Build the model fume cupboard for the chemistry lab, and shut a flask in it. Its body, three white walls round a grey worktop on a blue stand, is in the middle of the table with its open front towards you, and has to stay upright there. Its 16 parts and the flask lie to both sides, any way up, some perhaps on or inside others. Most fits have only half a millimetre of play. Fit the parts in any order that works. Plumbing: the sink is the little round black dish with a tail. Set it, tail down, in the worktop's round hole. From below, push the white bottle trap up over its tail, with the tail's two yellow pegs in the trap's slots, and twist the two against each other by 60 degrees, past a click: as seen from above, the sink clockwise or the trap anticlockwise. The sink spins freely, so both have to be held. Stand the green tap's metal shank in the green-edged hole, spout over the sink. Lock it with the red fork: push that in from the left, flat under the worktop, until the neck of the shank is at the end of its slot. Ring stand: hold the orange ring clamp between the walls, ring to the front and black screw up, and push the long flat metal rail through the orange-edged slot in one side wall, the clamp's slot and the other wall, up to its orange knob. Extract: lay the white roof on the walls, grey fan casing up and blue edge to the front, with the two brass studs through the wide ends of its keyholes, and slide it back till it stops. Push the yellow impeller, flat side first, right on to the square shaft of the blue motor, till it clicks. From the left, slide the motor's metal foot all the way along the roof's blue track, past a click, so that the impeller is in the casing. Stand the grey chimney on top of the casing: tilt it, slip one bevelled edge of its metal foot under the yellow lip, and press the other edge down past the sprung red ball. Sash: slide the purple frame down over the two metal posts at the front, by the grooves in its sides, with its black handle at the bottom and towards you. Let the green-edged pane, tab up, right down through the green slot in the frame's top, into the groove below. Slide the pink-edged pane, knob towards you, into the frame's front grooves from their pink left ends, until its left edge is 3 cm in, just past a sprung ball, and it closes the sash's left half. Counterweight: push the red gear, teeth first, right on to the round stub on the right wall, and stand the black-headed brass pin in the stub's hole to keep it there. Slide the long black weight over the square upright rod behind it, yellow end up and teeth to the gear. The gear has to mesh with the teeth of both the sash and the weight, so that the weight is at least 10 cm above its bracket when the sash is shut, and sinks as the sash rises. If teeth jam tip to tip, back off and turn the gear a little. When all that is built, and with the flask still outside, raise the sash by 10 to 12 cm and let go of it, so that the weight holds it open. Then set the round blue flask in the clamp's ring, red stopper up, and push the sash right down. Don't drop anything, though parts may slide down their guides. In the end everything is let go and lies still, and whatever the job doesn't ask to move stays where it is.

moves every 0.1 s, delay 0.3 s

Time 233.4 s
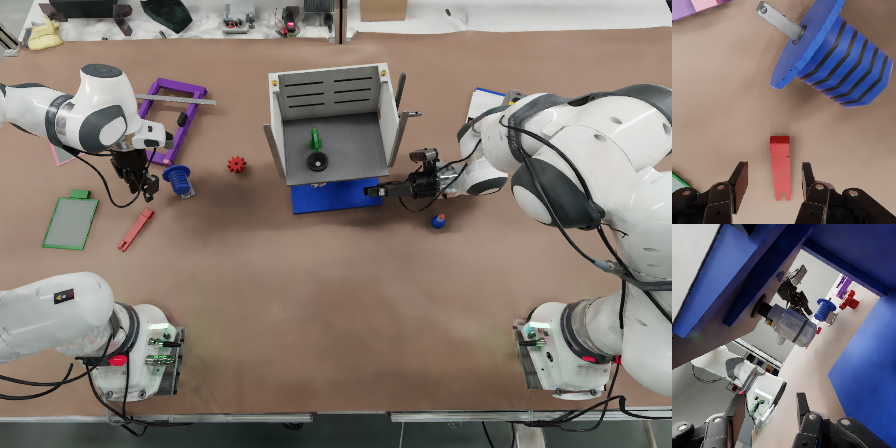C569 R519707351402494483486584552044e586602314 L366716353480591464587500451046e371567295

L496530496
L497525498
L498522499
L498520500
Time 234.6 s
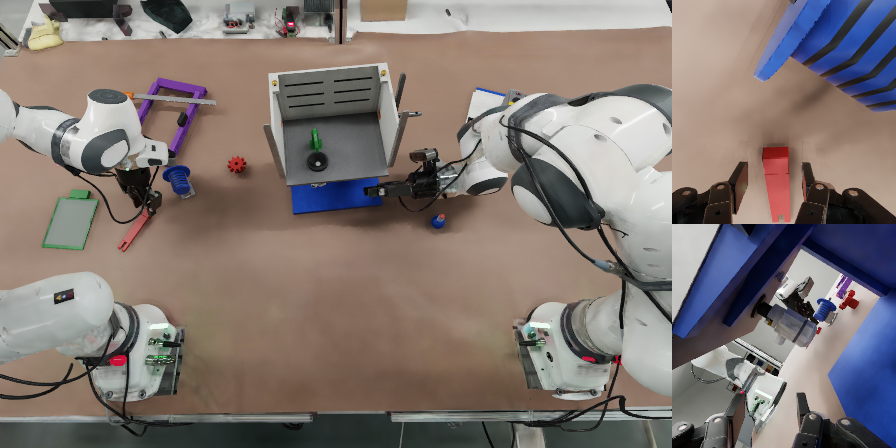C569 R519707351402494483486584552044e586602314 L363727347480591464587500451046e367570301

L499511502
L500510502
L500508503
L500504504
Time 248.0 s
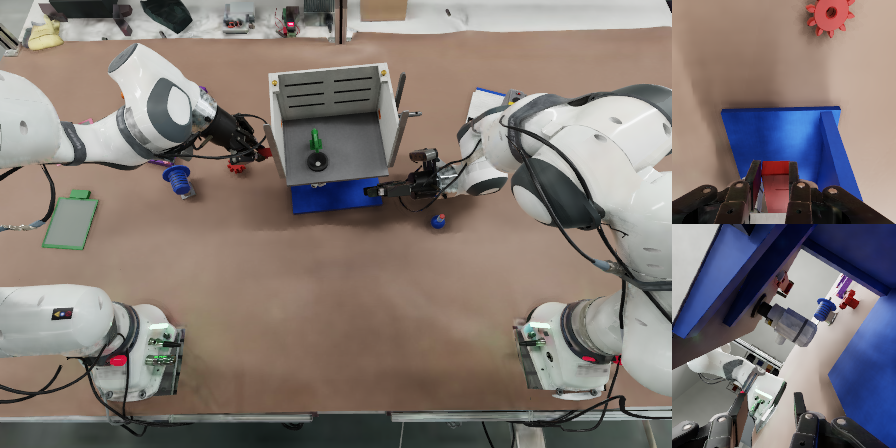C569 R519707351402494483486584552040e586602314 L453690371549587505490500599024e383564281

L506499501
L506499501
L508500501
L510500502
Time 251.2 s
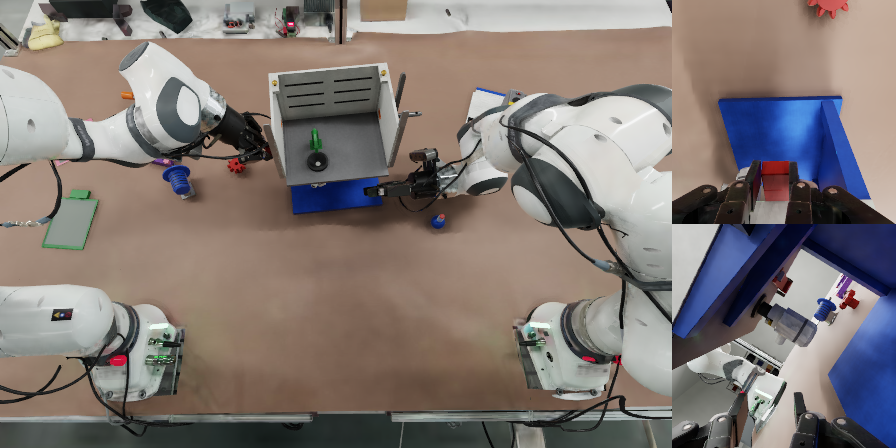C569 R519707351402494483486584552040e586602314 L458690372549587505490500599024e384564283

L513501502
L513501502
L513501502
L512501502
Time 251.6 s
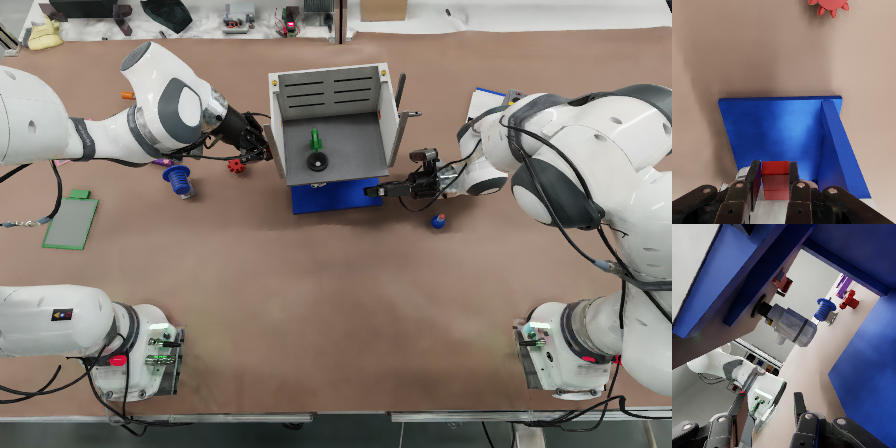C569 R519707351402494483486584552040e586602314 L458690372548587505489500599024e384564283

L511501502
L508501501
L503501501
hold
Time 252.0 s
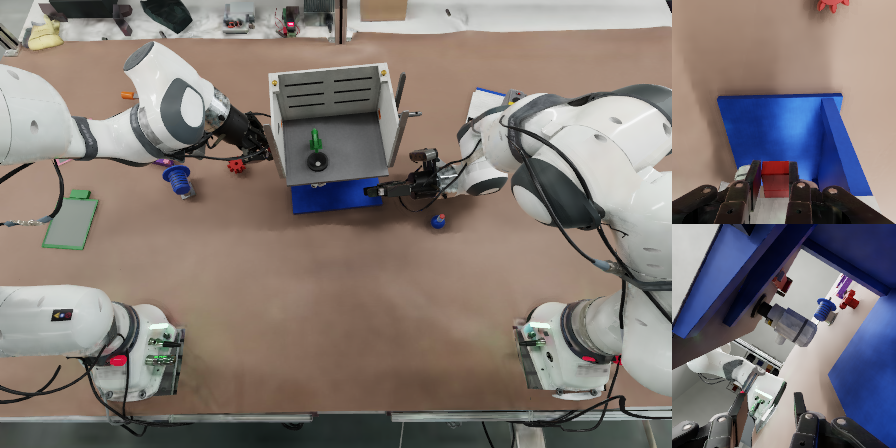C569 R519707351402494483486584552040e586602314 L460690372548587505489500599024e384564284

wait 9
L500499500
L499500500
L499500500500500500515
L499500500500500500515
L499500500500500500515
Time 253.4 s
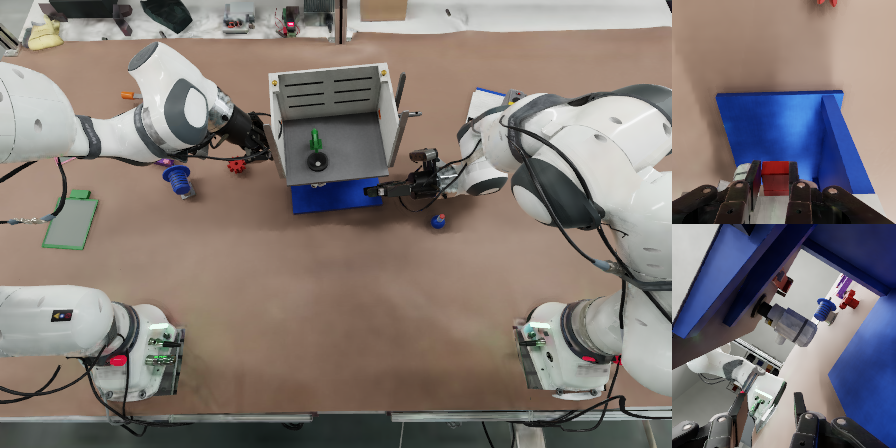C569 R519707351402494483486584552040e586602314 L461690372548587505490500599024e384565285

L498500499500500500507
L494501499
L492501499
L492501499
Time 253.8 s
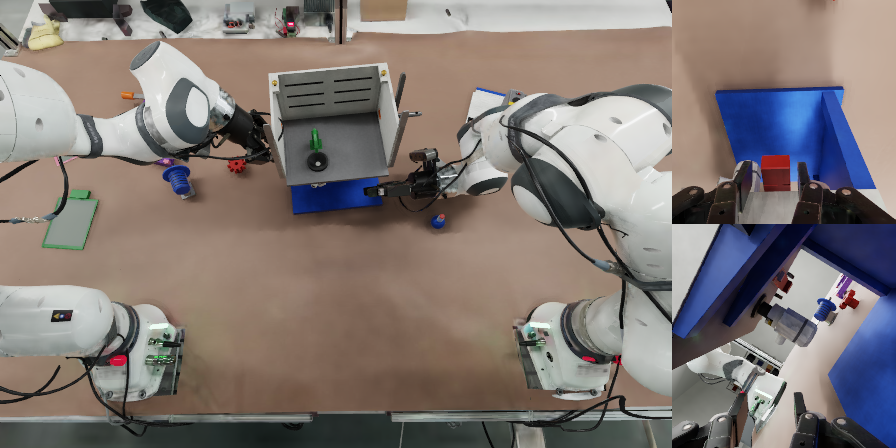C569 R519707351402494483486584552040e586602314 L462690373549587505490500600039e384565285

L492501499
L493501499
L494501498
L495500498
L497499498
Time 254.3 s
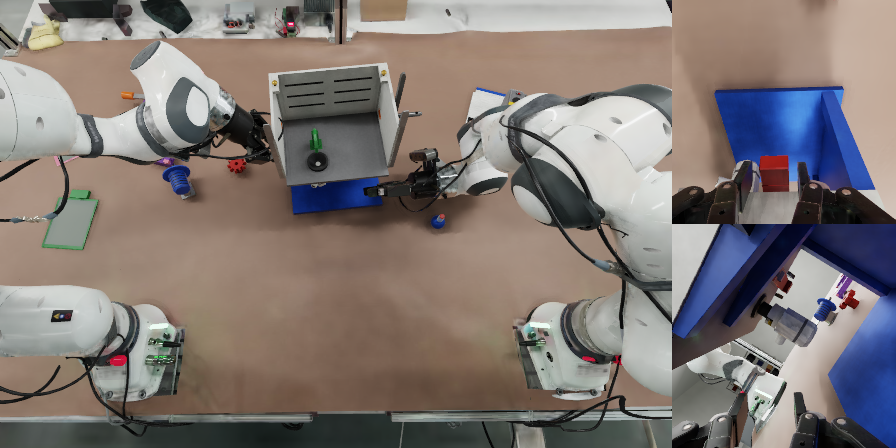C569 R519707351402494483486584552040e586602314 L462690373549587505490500599039e384565286

L498498499
L498497499
L499497499
L499497499
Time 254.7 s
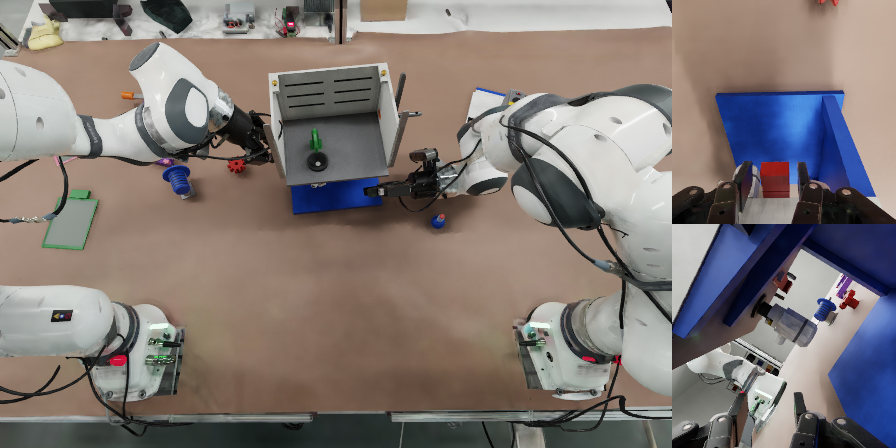C569 R519707351402494483486584552040e586602314 L461691373549587505489501599039e384565286

L499497499
L499498498
L499499498
hold
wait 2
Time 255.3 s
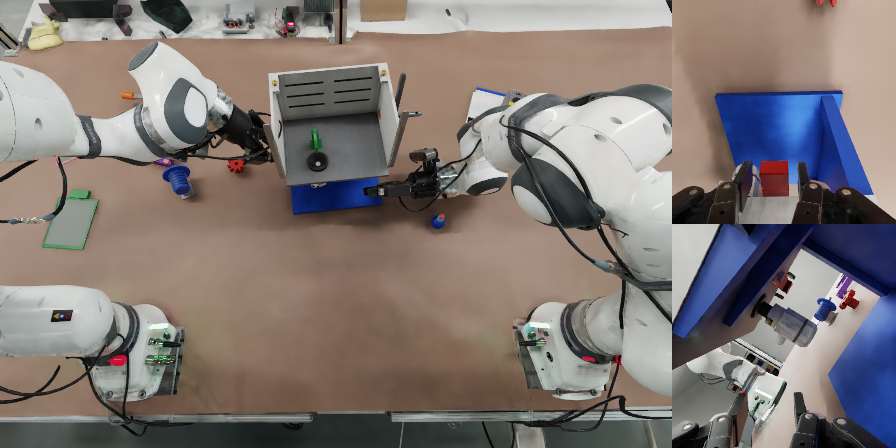C569 R519707351402494483486584552040e586602314 L460690373548587505489500599039e384565285

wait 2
L496490500
L491481499
L484469498
L479459497
L479458497
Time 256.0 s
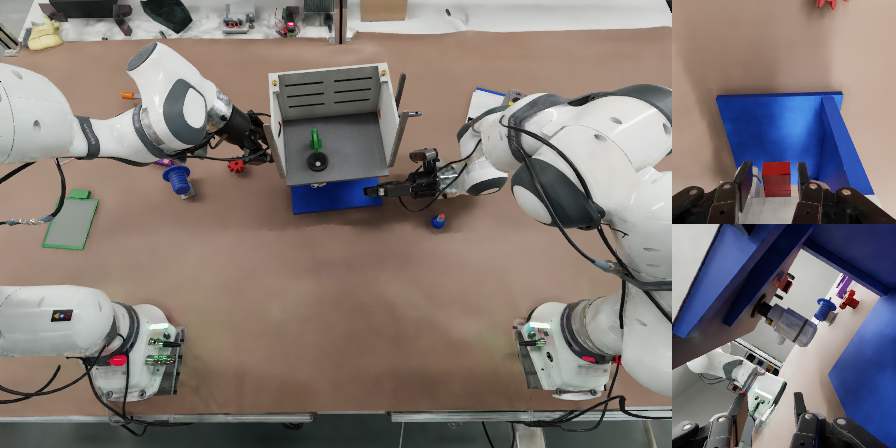C569 R519707351402494483486584552040e586602314 L460689372548588505490500600039e384564282

L480460496
L480475500503504499500
L480489504505508498500
L476501511507514496500
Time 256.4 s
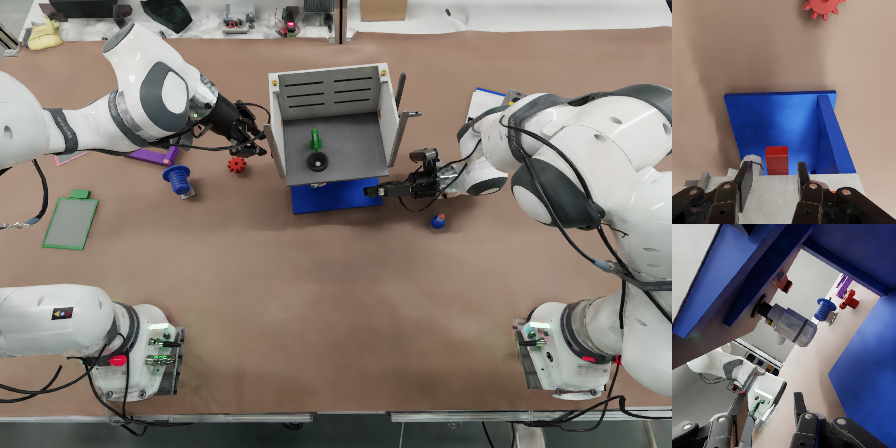C569 R519707351402494483486584552040e586602314 L454678372548588505490500600039e383563274

L472508516508518494500
L470510520509521494500
L470512523510522493500
L473514525510522493500
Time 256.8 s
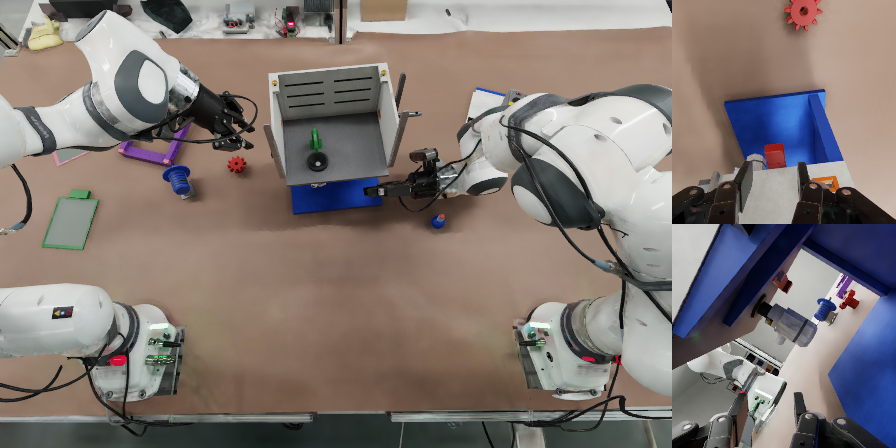C569 R519707351402494483486584552040e586602314 L448675373549587506500493600039e383562270

L475515526510523493500
L476514527510523493500
L477513530510523492500
L476513532510523492500
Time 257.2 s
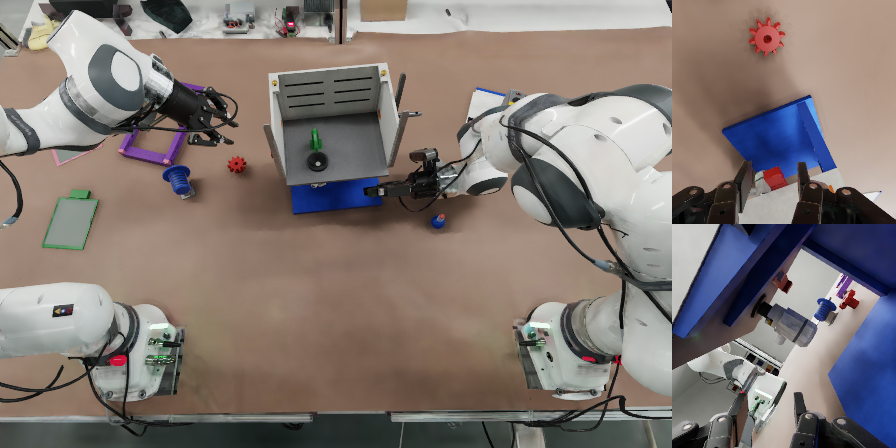C569 R519707351402494483486584552040e586602314 L435678378555584505525479595039e380562274

L475514533511522493500
L474515534512522493500
L474515534512522494500
L473515533513522494500
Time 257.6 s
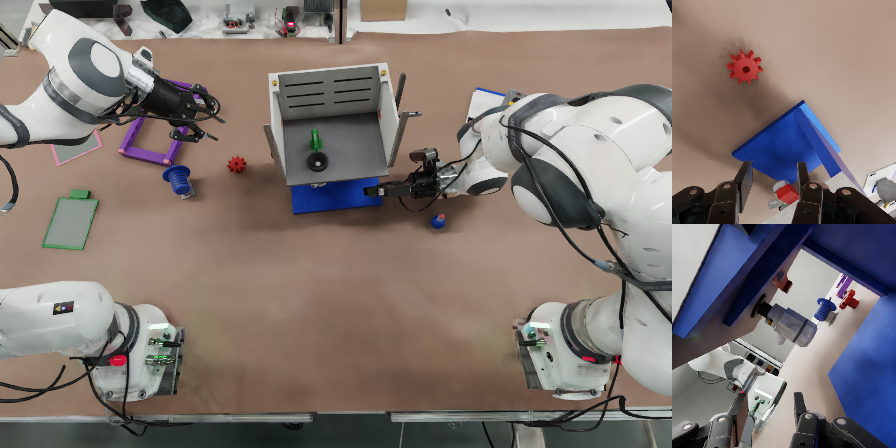C569 R519707351402494483486584552040e586602314 L426680383559580501545465582039e377563281

L472516533513521495500
L471517533514521495504
L470518532514521496500
L469519532514522496505
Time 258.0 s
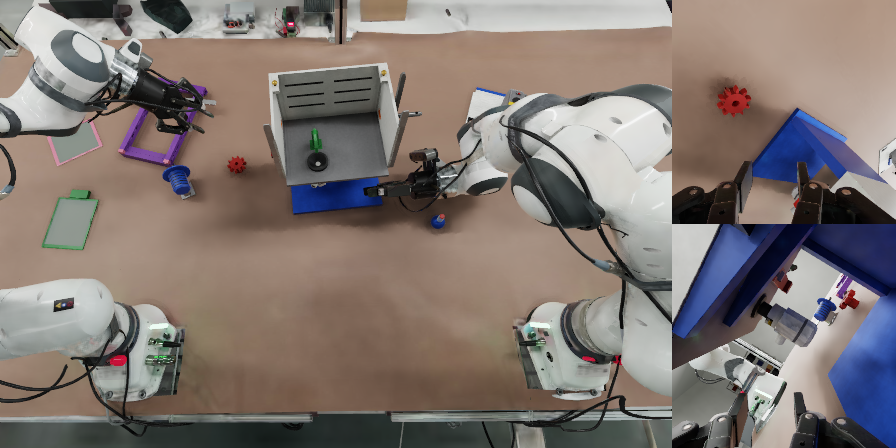C569 R519707351402494483486584552040e586602314 L418681389563578500558453566039e374565287

L468520532514522496500
L467521532514522497500
L465522532514521498500
L464523531514521500500
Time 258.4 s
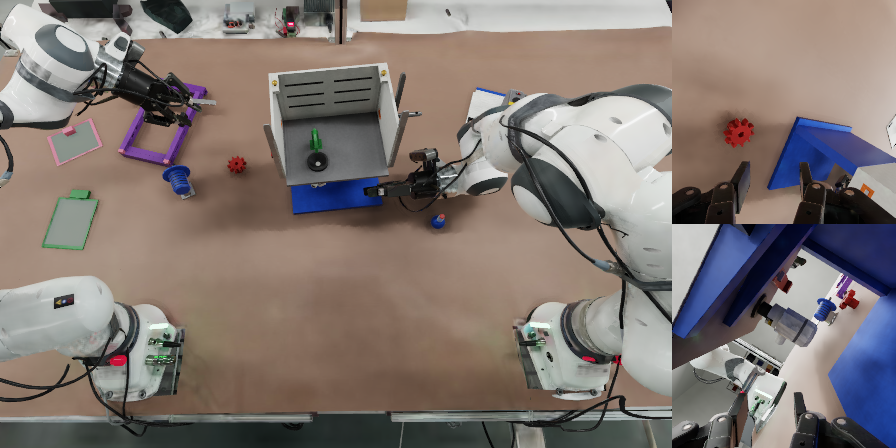C569 R519707351402494483486584552040e586602314 L409683395565576500568441543043e371567294

L464523530514522501500
L463524529515522501500
L463524529515522501500
L462525529515522501500
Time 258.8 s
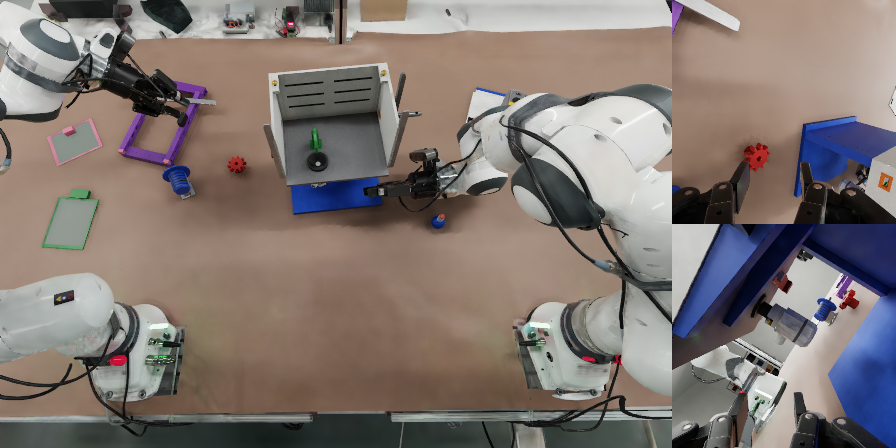C569 R519707351402494483486584552040e586602314 L398686403567574499573434514044e366571302

L462526529514522501500
L462526529514522502500
L461527529514522502500
L461527529514522503500
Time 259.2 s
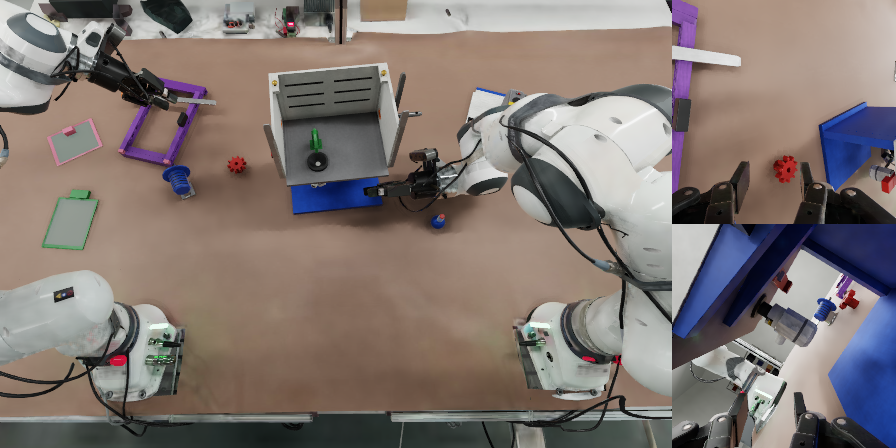C569 R519707351402494483486584552040e586602314 L389688410567574500574434486044e361575308

L461528528514522503500
L461528528514522503500
L462528528514522503500
L462529528514522504500
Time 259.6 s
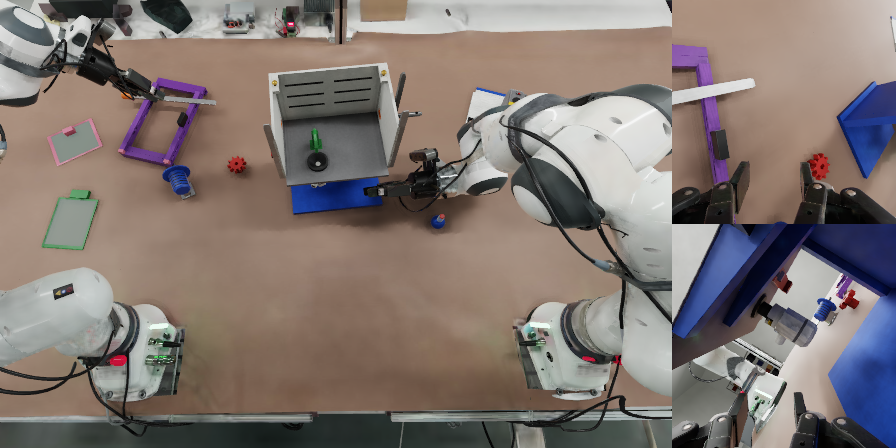C569 R519707351402494483486584552040e586602314 L378690416565576499569440459044e356579313

L462529528514522504500
L462529527514522504500
L462529527513523504500
L462530527513523504500
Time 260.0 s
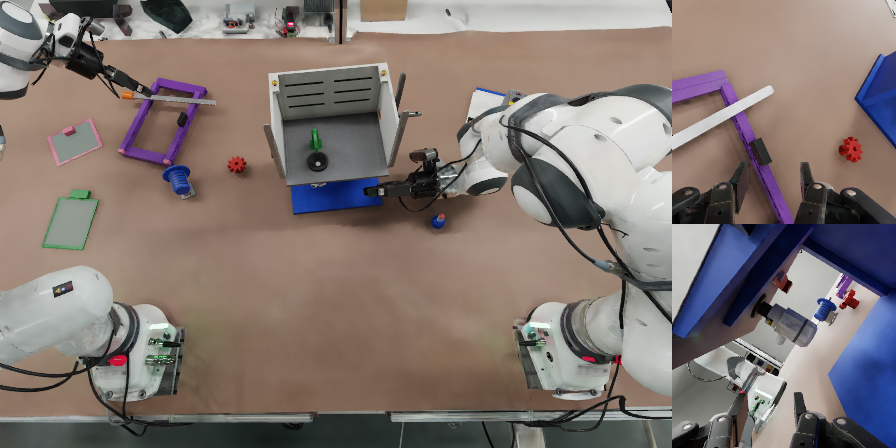C569 R519707351402494483486584552040e586602314 L368693423563578500559452435044e352585318

L462530528513523504500
L463531528513523504500
L463531528512523504500
L463532528512523504500
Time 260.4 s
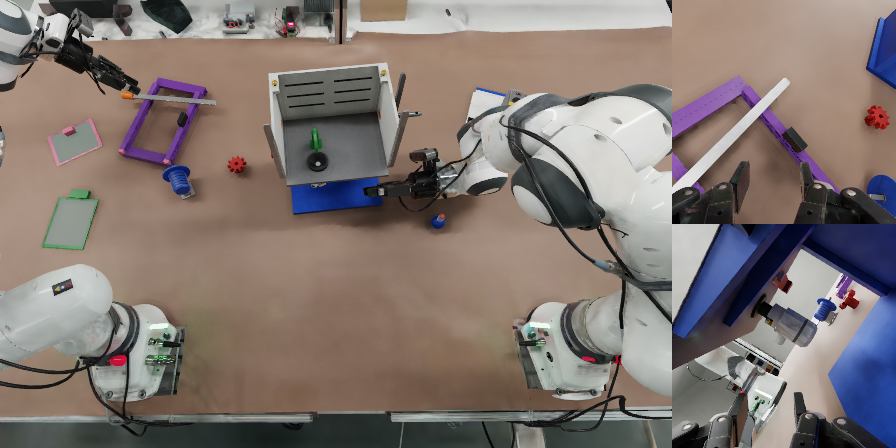C569 R519707351402494483486584552040e586602314 L358695429560580500544466417044e347591323

L463532528512523504500
L463532528512523504500
L466532526510522504500
L473531521507517503500
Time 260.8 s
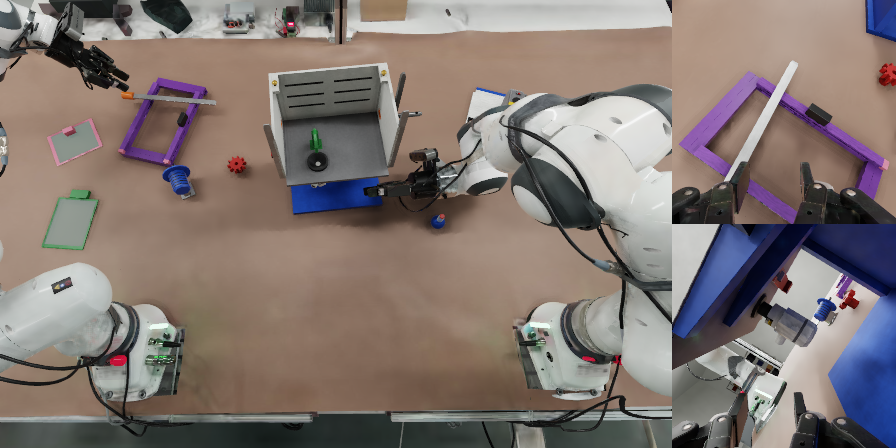C569 R519707351402494483486584552040e586602314 L348698435557582499524482405044e343600327

L477530519506514503500
L480530517505512503500
L482529514504511504500
L484528512503509503500
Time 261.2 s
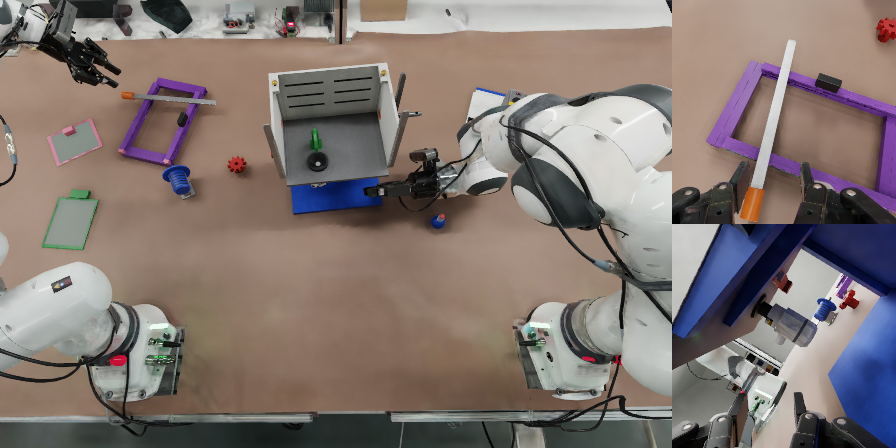C569 R519707351402494483486584552040e586602314 L340699440555583498508493401044e340608331

L487527510502508503500
L488527508501507503500
L489527507501507503500
L489528507501506503500
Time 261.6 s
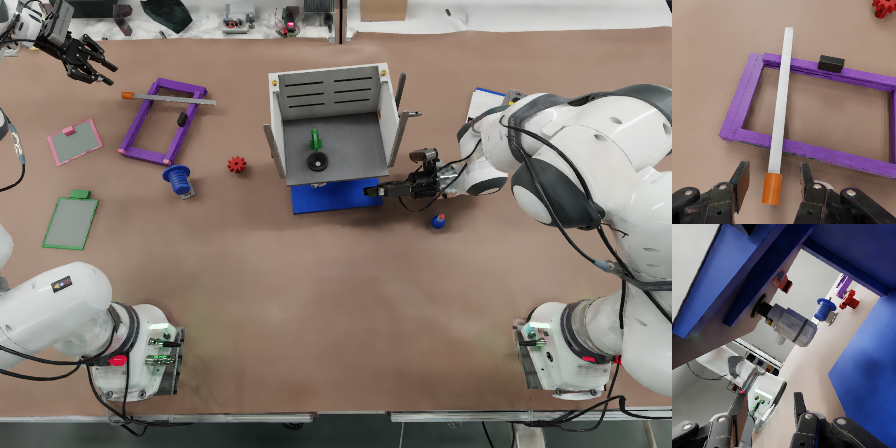C569 R519707351402494483486584552040e586602314 L336701443554584499498500400044e338615334

L490528507501506503500
L492528505500504503500
L495527504499503503500
L497527502498502503500
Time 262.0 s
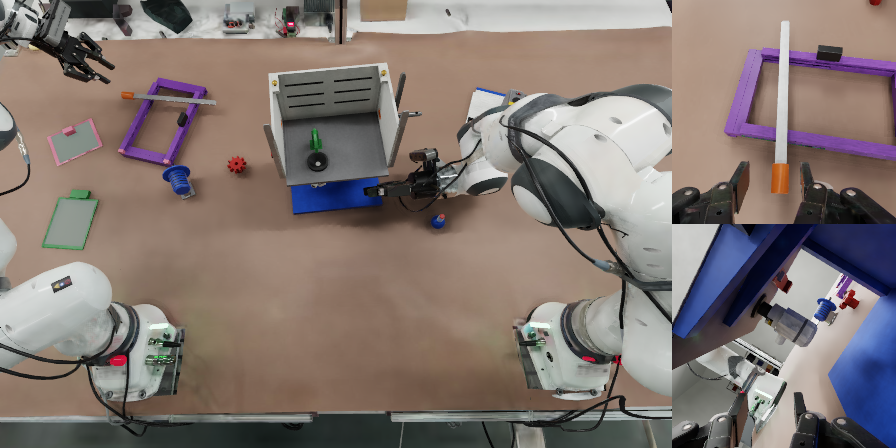C569 R519707351402494483486584552040e586602314 L333701445553585499492504400044e337620335

L499526501497502503500
L499525500497501503500
L499526500497501503500
L500524502497500502500
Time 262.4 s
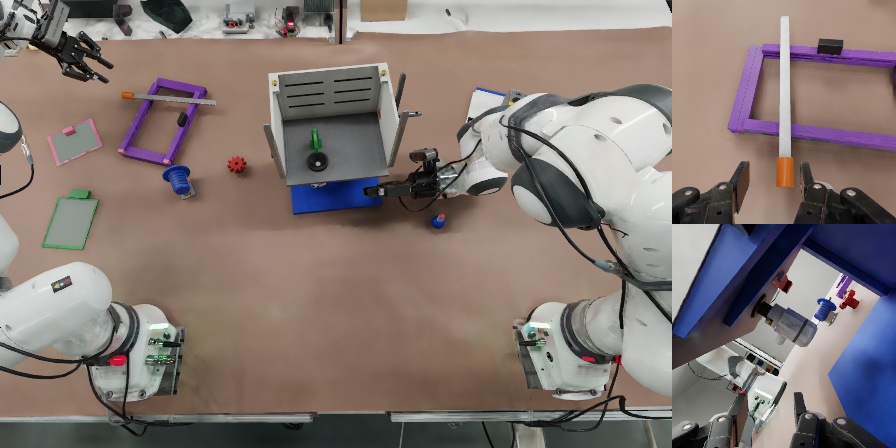C569 R519707351402494483486584552040e586602314 L332701446553585500490506401044e337623336

L500518503
L500511504
L499503503
L498497501
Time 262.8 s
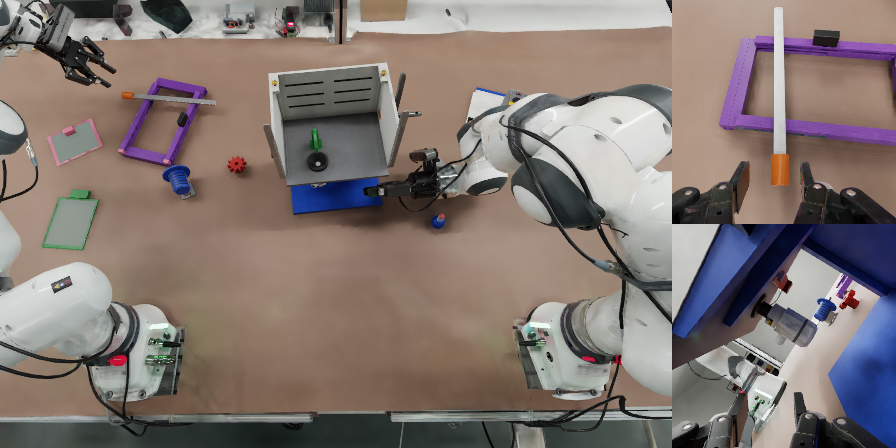C569 R519707351402494483486584552040e586602314 L332707446552586497488504401044e337626337

L498494499
L499495498
L500497497
L501499497
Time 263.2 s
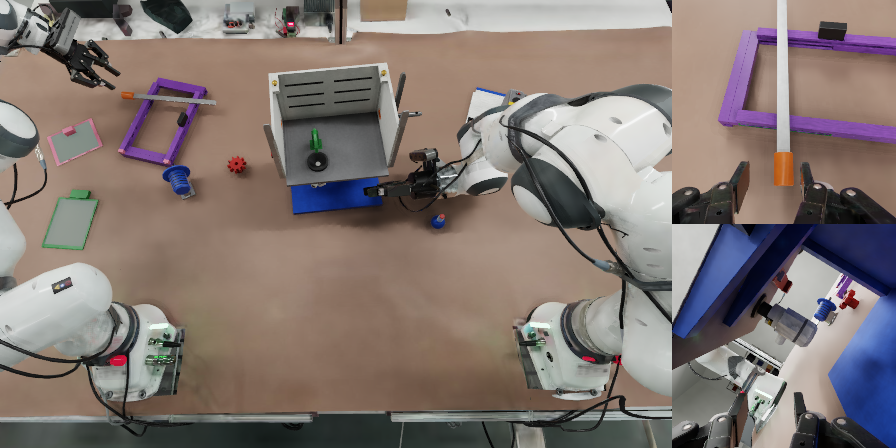C569 R519707351402494483486584552040e586602314 L332709447551586497489503401044e338630338

L501499497
L501499497
L501499497
L501499497
L501499497
L503512496500501501500
L504523496
L503524498
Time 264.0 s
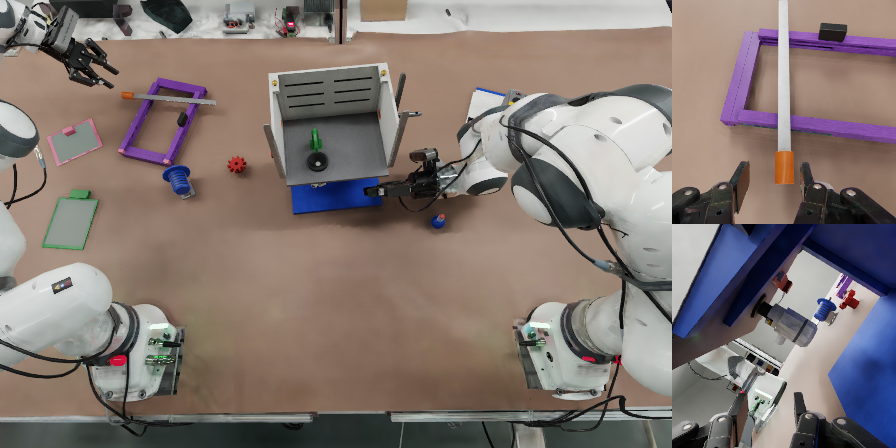C569 R519707351402494483486584552040e586602314 L332708447551586497489503401044e338630338

L503526499
L502524501
L501523502503501501500
L501520503503501501500
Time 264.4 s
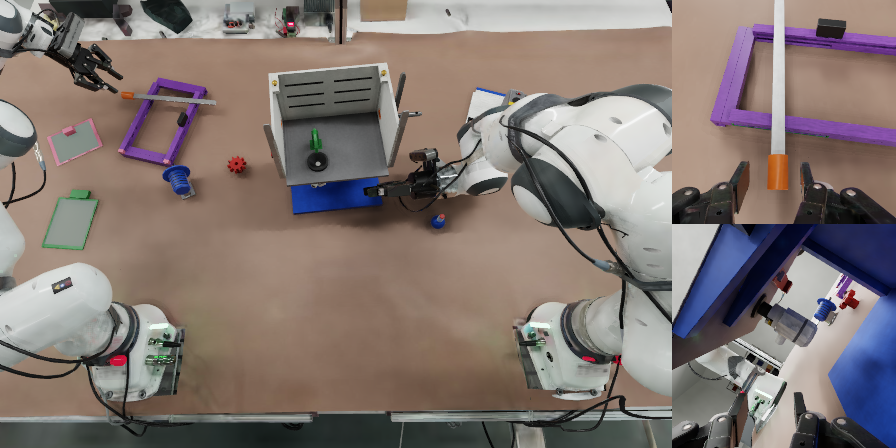C569 R519707351402494483486584552040e586602314 L333712445551586496489501401044e338629338

L501518504503501501500
L500516504503502501500
L500515505503502501500
L500515506503502501500
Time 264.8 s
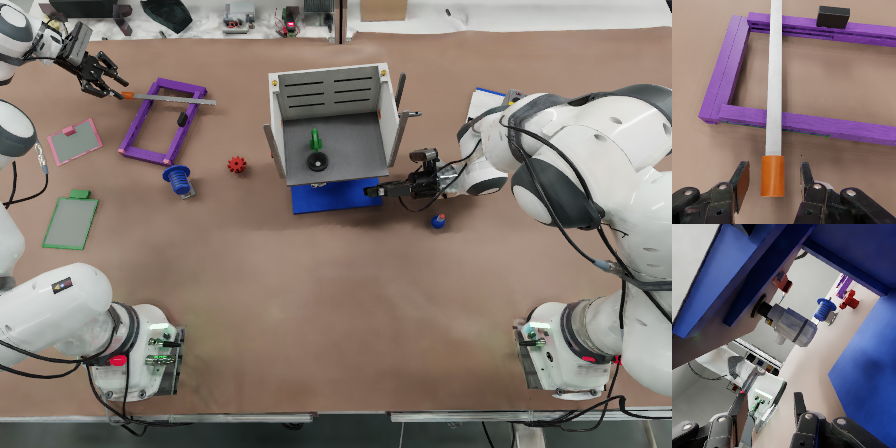C569 R519707351402494483486584552040e586602314 L334719444551586495490501401044e338629338

L500516506503501501500
L500516507503501501500
L499514507503501501500
L498512507504501500500
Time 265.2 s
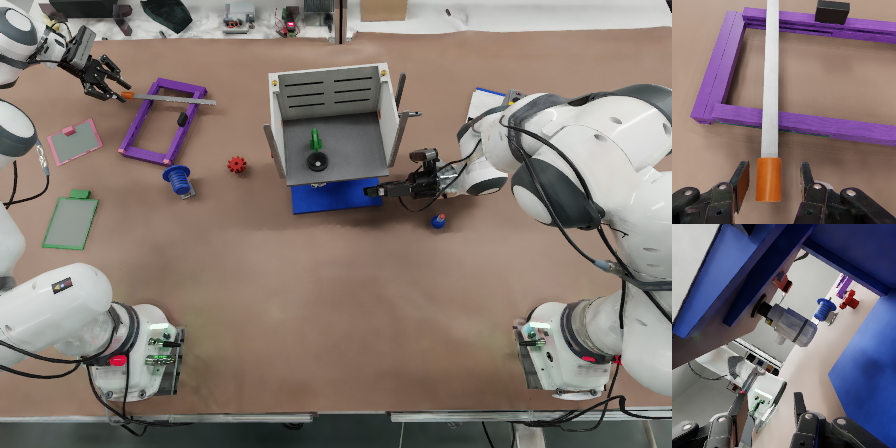C569 R519707351402494483486584552040e586602314 L335720444550586495489500401044e338629338

L498510508504501500500
L498510508504501500500
L498508507
L499506505
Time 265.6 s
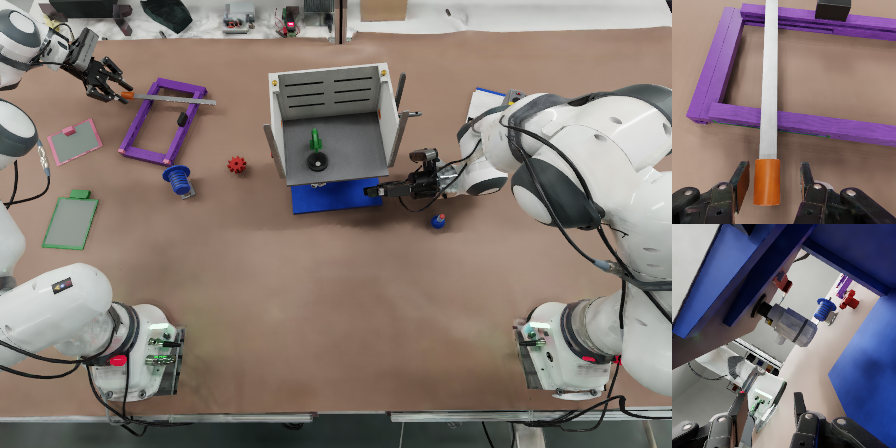C569 R519707351402494483486584552040e586602314 L335722444550587495489501401044e338629338

L500503505
L500499504
L500497504
L501497504
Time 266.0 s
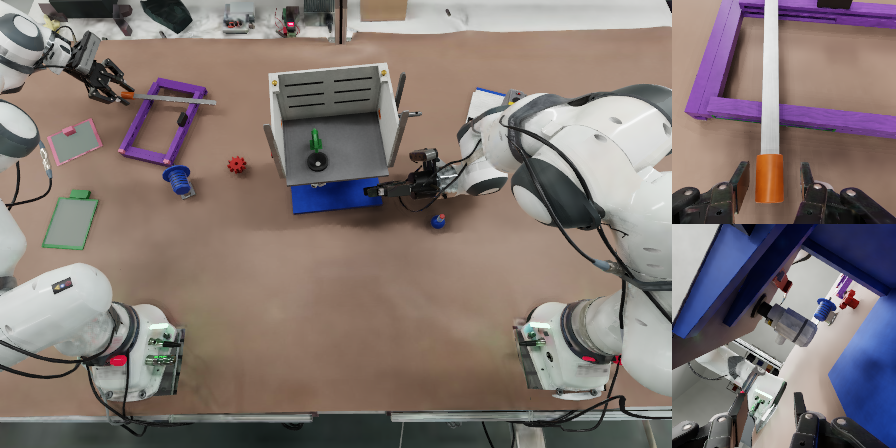C569 R519707351402494483486584552040e586602314 L335725444550587496488502401044e338630338

L502498502
L502499501
L502500499
L502500499
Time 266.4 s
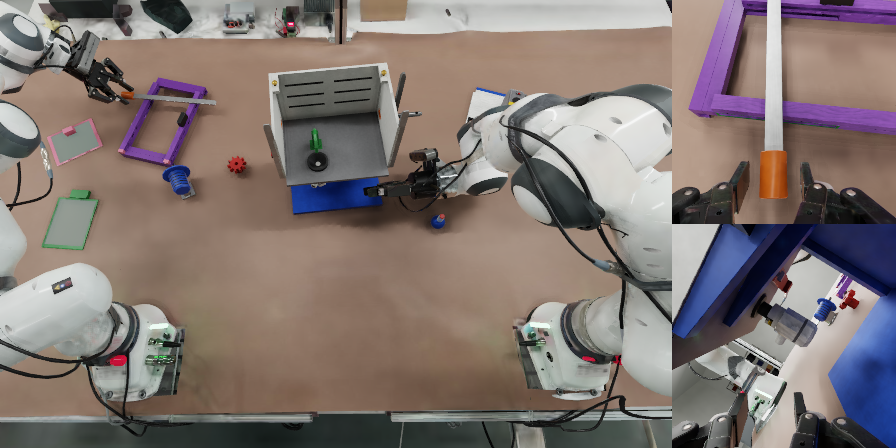C569 R519707351402494483486584552040e586602314 L334724446549587497488504401044e338631338

L502499498
L501499499
L501498499
hold
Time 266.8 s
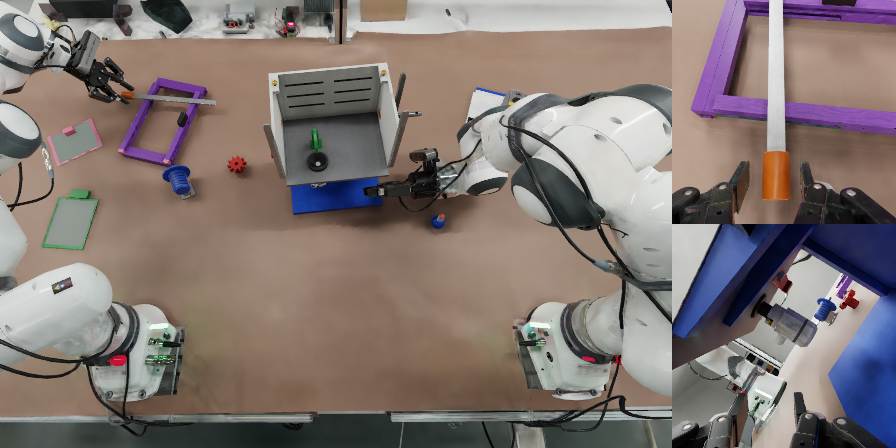C569 R519707351402494483486584552040e586602314 L335725446550587497488504401044e338631338

hold
hold
L500500500499500500460
L500500500499500500460
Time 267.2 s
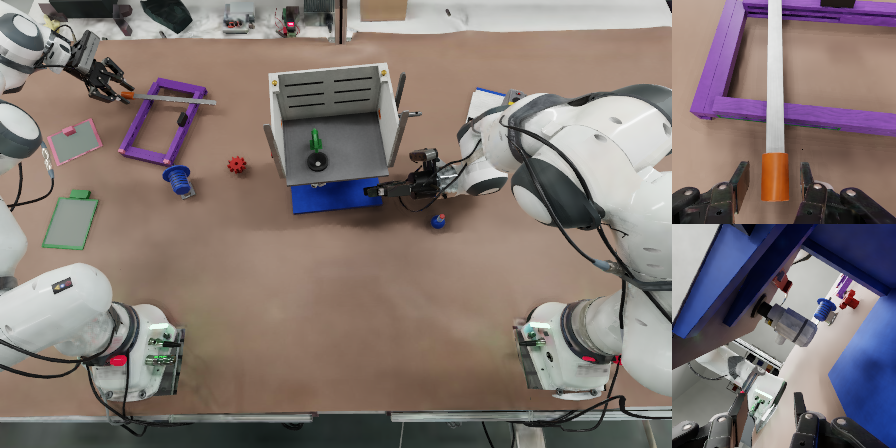C569 R519707351402494483486584552040e586602314 L335724446550587497488504401044e338631339

L500500500500499500460
L500501501500499500475
L500501500500499501478
L500501500500499501478
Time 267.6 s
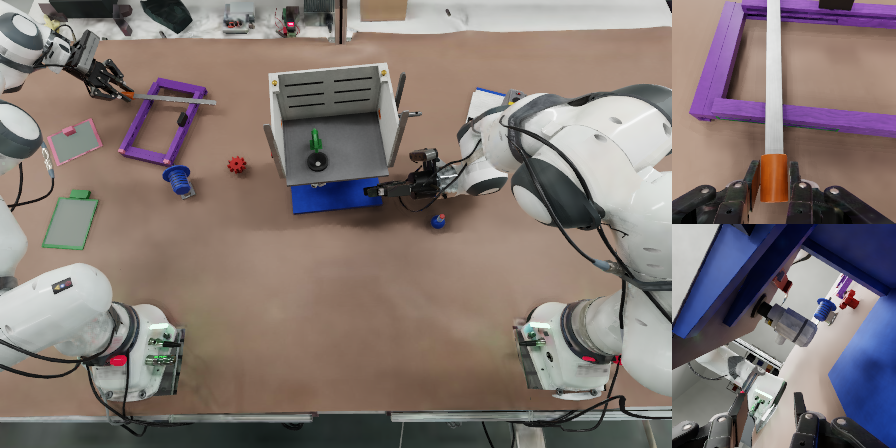C569 R519707351402494483486584552040e586602314 L335724445550586496487503401024e338632339

L500501500500499501478
hold
hold
hold
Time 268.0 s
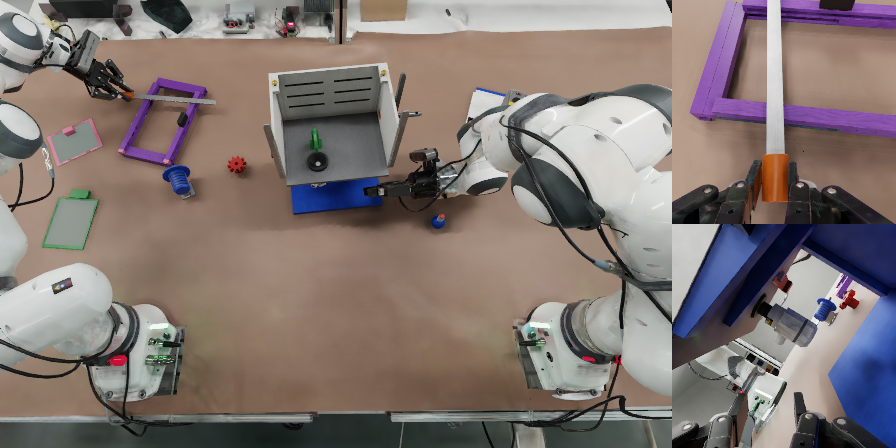C569 R519707351402494483486584552040e586602314 L335724445550586496488503401023e338632339

hold
hold
hold
hold
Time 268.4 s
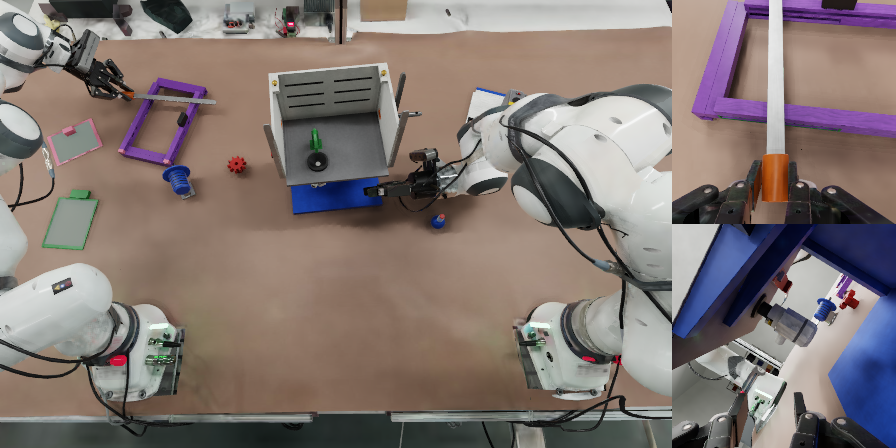C569 R519707351402494483486584552040e586602314 L335724446550586497488503401022e338632339

L500500498
L500500498
L500500498
hold
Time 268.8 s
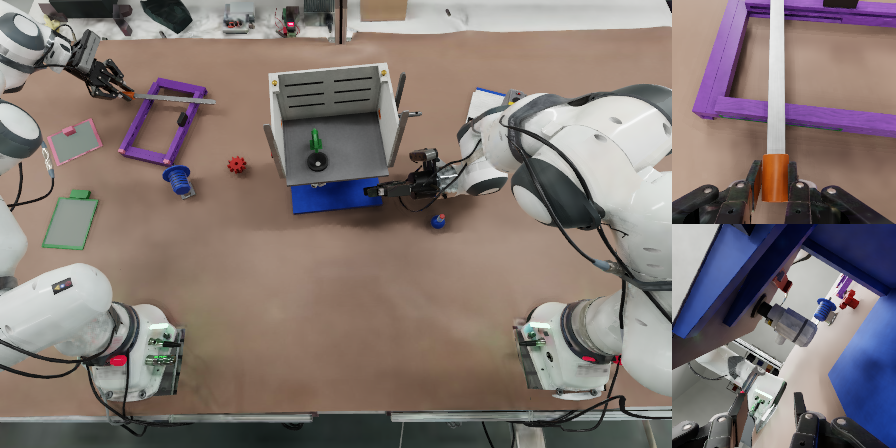C569 R519707351402494483486584552040e586602314 L335724446550587497489503401022e338631339

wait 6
L500489497
L500477496
L502468481499499499490
L504460467499498499490
L505457456500496499490
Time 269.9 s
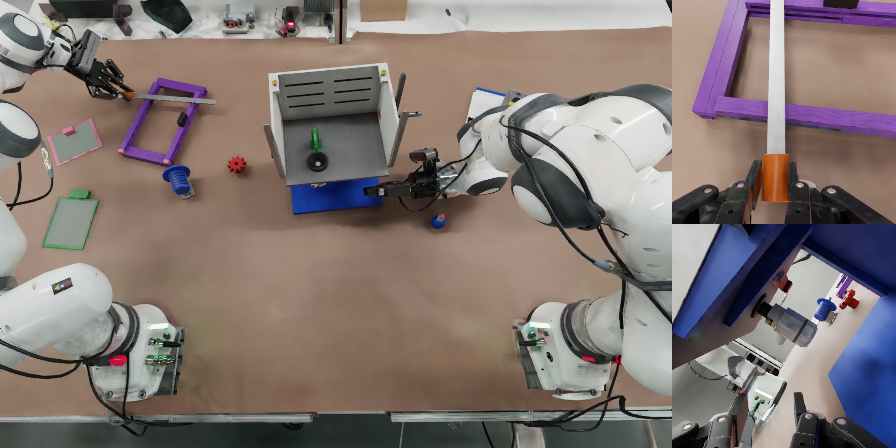C569 R519707351402494483486584552040e586602314 L335724446549587497489503401022e338628338

L505458448500496500490
L507461444500496500490
L508470457
L510473460502498499490
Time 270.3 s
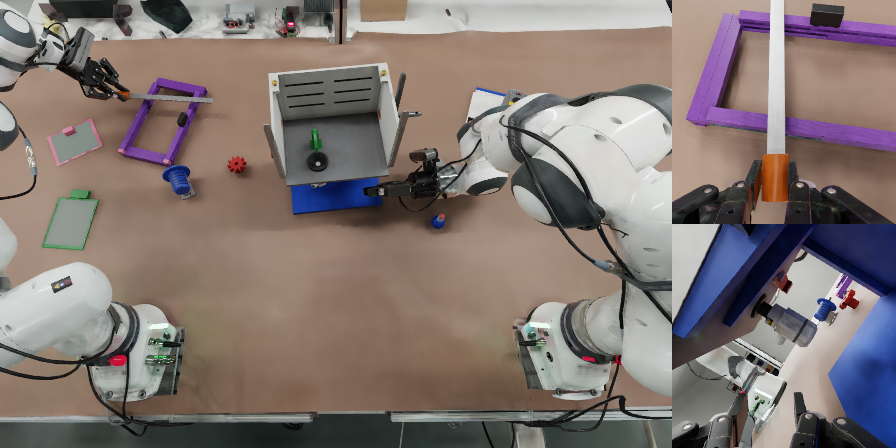C569 R519707351402494483486584552040e586602314 L335716438549587497492501400022e338615333

L510473463503498499490
L511472462503498499490
L509475472503499499490
L509472471504499500490
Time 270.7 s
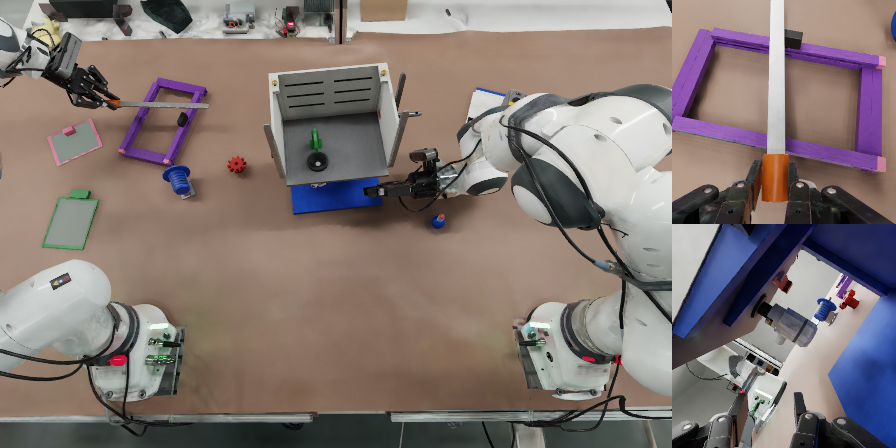C569 R519707351402494483486584552040e586602314 L336710425549587497496499400022e338599325

L509470471504499500490
L510468467504498500490
L508472475504499500490
L508471473504499500490
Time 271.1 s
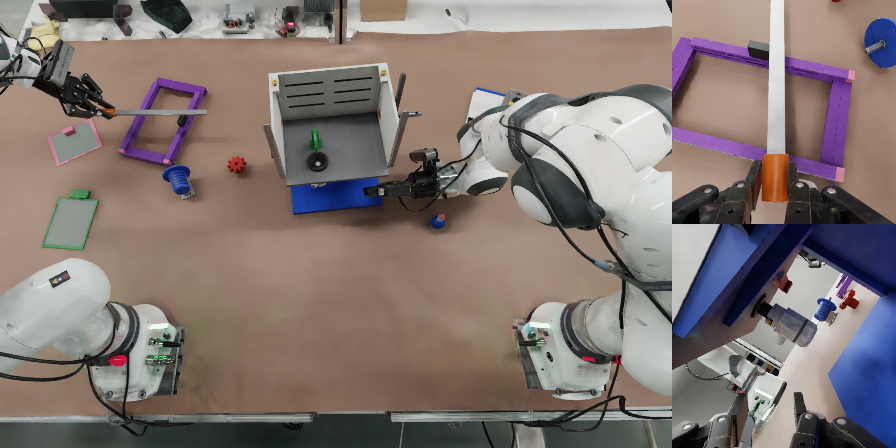C569 R519707351402494483486584552040e586602314 L337705413549587498500498400022e341588316

L508470472505499500490
L509469468505498500490
L507473477505499501490
L507472475504499501490
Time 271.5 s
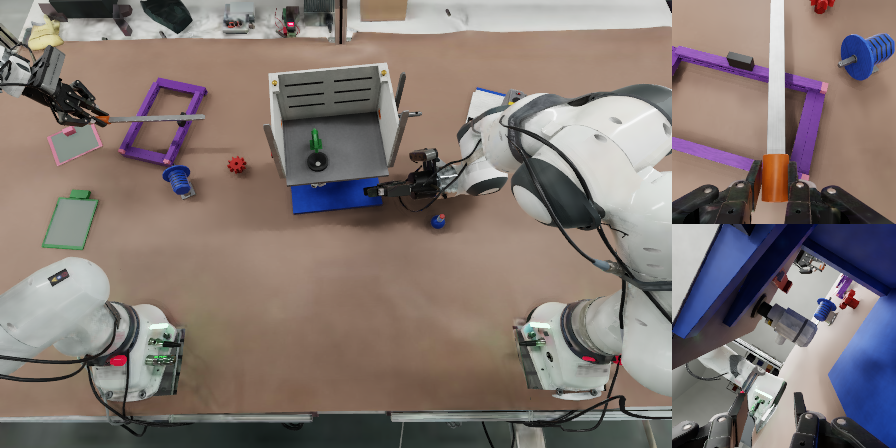C569 R519707351402494483486584552040e586602314 L338701404549587499503497400022e345581309

L508470473504499501490
L508468469504498501490
L507473477504499501490
L506472477504500501490
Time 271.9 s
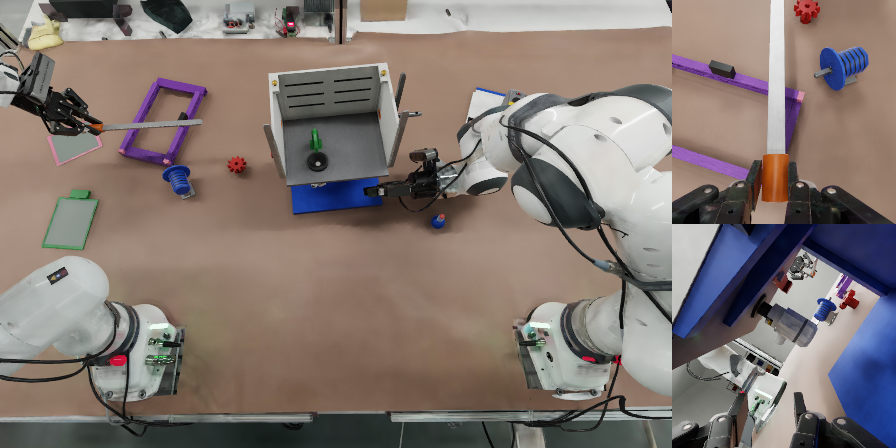C569 R519707351402494483486584552040e586602314 L339696394550587500506497400022e350574301

L506473480504500501490
L505474482504500501490
L505475484504501500490
L504477487504501500490
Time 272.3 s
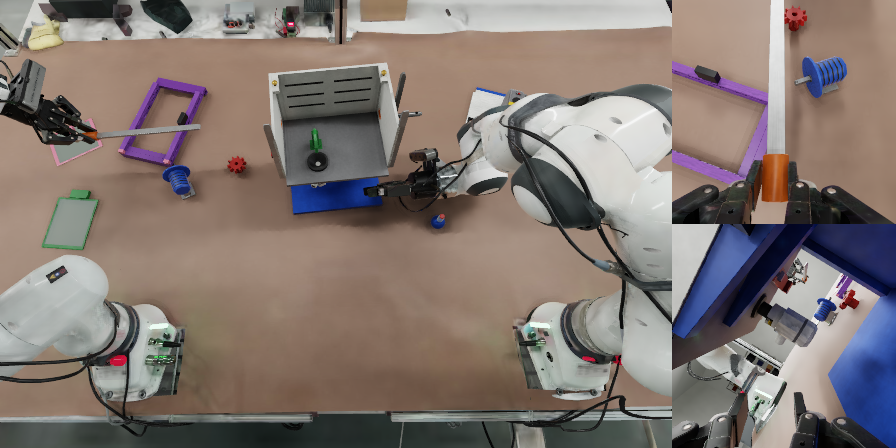C569 R519707351402494483486584552040e586602314 L341691383549587502510497401022e356568292

L504478491504502500490
L503480495503502500490
L503480497503502500490
L503481499504502500490
